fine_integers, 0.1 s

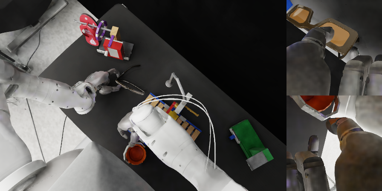R 225 72 122, -41 -42 -81, -19 -83 52, 25, tips -41 -82 195, -38 -112 194, -19 -80 96, 0 -82 92, 20 -87 81. L 383 301 23, 46 -47 -76, 59 79 -13, 37, tips -45 78 197, -43 124 198, -17 78 100, 1 80 93, 21 83 84. Camera 261 25 998, 15 14 -98, 68 -73 0
22519,7231,12237,25583,-4113,-4884,2492,-4146,-8207,19485,-3758,-11226,19391,-1920,-7973,9633,21,-8216,9245,2007,-8745,8085,38304,30121,2277,7240,23687,-4396,3723,-4510,7775,19736,-4346,12428,19844,-1668,7837,10038,111,7982,9284,2083,8258,8437

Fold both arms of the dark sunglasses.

22510,7240,12228,25593,-4102,-4873,2783,-4129,-8241,19474,-3734,-11156,19364,-1920,-7973,9633,21,-8216,9245,2003,-8750,8081,38305,30122,2277,7243,23666,-4384,2166,-4220,8358,19507,-4053,11649,19623,-1669,7837,10038,118,7972,9295,2083,8258,8437
